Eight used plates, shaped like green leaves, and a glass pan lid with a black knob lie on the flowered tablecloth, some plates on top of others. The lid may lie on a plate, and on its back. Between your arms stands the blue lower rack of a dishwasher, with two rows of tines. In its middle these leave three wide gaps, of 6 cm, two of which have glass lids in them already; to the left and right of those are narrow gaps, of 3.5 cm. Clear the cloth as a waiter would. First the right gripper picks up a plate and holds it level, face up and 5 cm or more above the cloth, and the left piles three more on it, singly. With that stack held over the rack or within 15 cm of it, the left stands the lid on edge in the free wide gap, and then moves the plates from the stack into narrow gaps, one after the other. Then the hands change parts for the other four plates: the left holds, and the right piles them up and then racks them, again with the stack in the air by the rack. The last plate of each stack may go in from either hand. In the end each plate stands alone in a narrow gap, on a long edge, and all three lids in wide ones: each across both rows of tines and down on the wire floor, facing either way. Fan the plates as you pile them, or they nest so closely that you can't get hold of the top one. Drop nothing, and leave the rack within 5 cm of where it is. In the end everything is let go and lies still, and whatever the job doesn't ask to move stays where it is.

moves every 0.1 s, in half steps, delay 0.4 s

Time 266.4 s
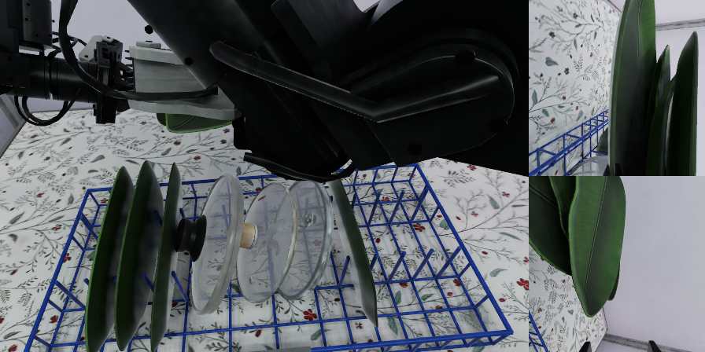C547 R501545331491537592511408538036 L460575368585540535541409504002

R489590507484492473500
R489592507484494473500
R491592507484494471500
R492584505486494473500
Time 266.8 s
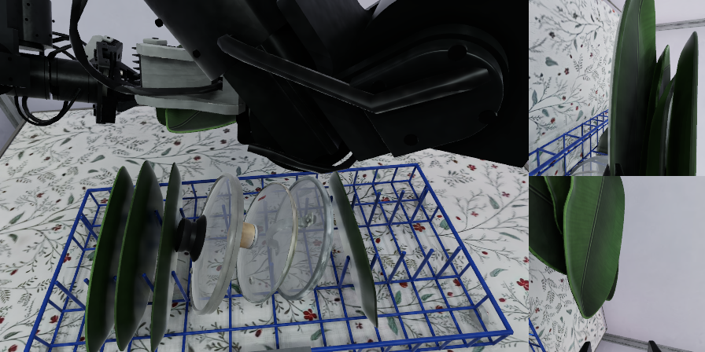C547 R502546332491537592511408538036 L460575368585540535541409504002

R498564502489496479500
R502528498493496489500
R504498498
R504486500
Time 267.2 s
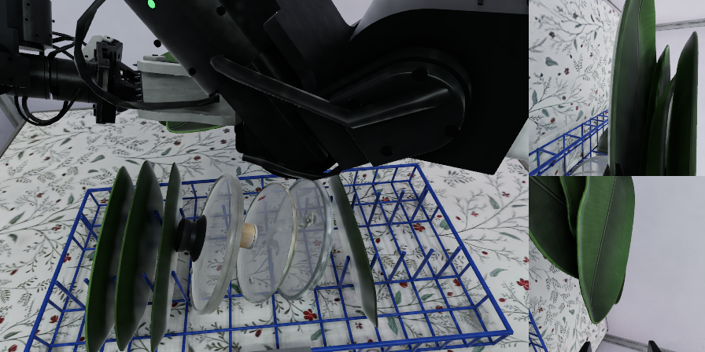C547 R501551333492540591506409541036 L460575368585540535541409504002

R504484500
R502484498
R502482498
R502484498
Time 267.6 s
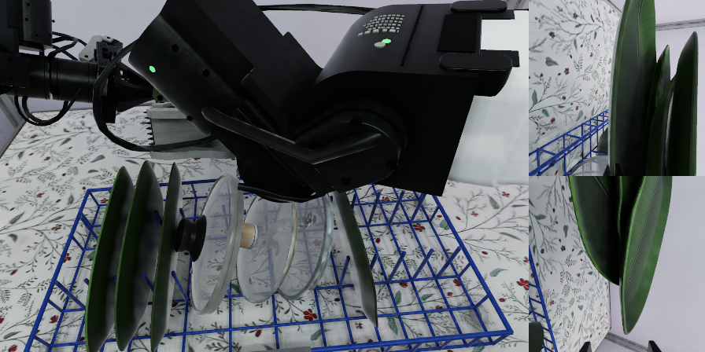C547 R500559333494546589497411545036 L460575368585540535541409504002

R502484498
R502484498
R500484498
R500484498
R497476508506504506494
R493468518507504509494
R490476533507508509500
R489492547508510507500
R490518553504508500500
R488544553500506494500
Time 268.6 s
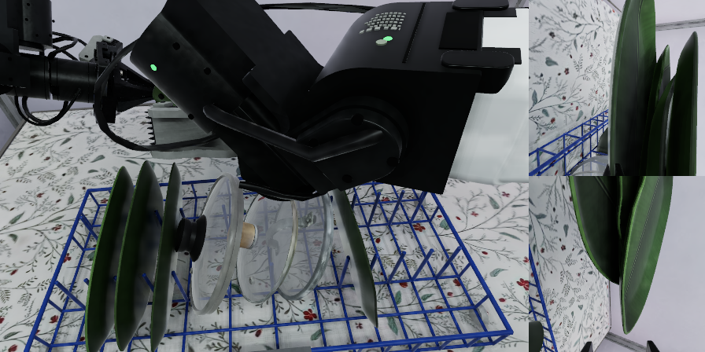C547 R500558333493545589497411545033 L460575368585540535541409504002

R487562539497504488500
R488564525495500488500
R487550517497498490500
R485542513499498492500
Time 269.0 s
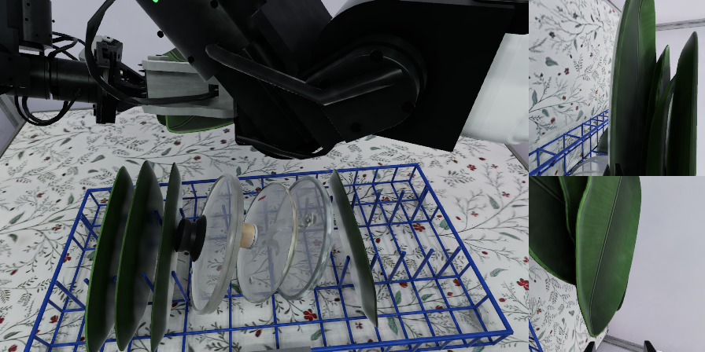C547 R501552338493542591505409542031 L460575368585540535541409504002

R487542513497498492500
R487544513497500492500
R487546511497500492500
R487546513496500494500
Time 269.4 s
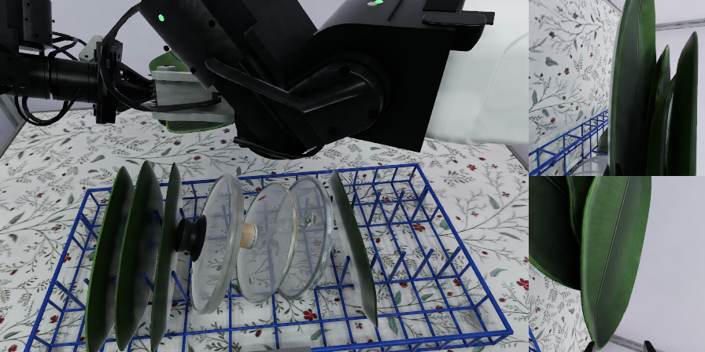C547 R501555341496542590503410543031 L460575368585540535541409504002

R486544521496498494500
R488534529
R494524534
R496518534
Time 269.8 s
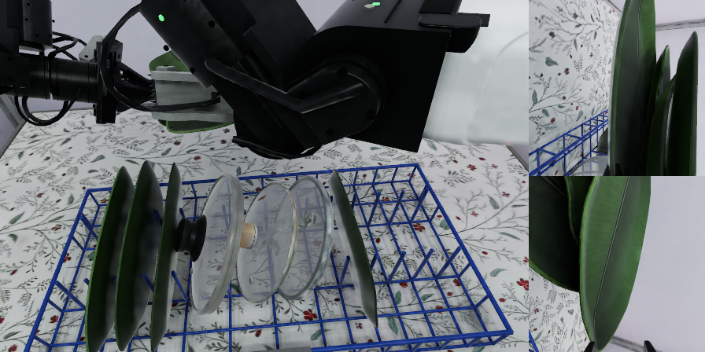C547 R501556341496542590502409542031 L460575368585540535541409504002

R494508524500498502495
R493502512502498502495
R492500501500498502470
R492498497500498502473
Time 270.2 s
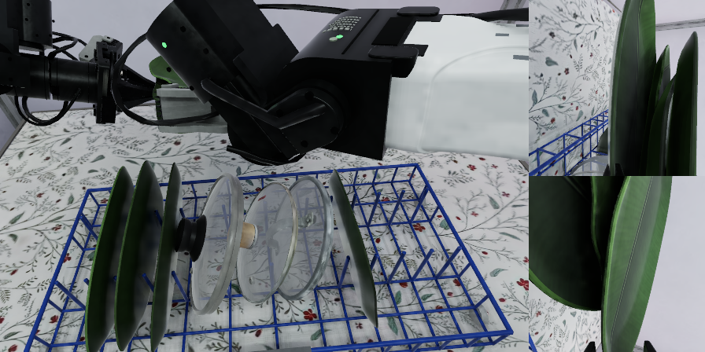C547 R500562346498544590499410544031 L460575368585540535541409504002

R492500497500498502486
R494494498
R496488498
R496488498
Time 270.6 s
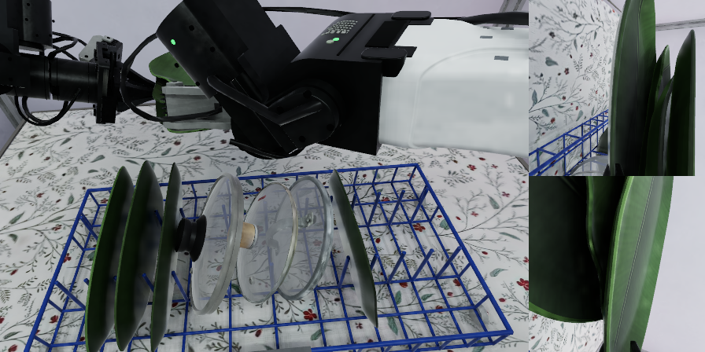C547 R500564348497545590499410544002 L460574368585539535541409504002

R496488500
R498488500
R502486496500500502498
R507484492496502498498
R507468492494502498498
R507452492492502499498
R502460494
R504480494
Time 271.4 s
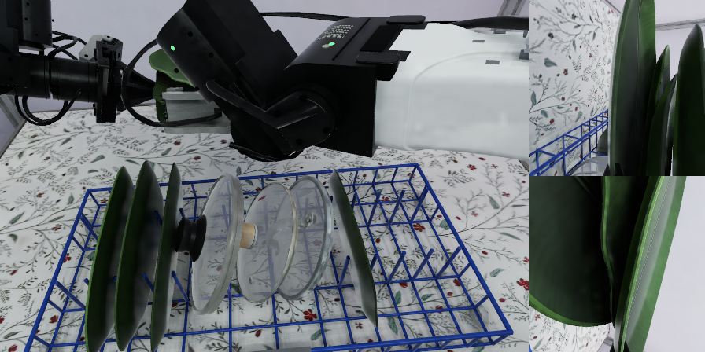C547 R500565348497545589498411545002 L460574368585539535541409503002

R506504494494502498498
R506514496494500496498
R504510498
R502506498
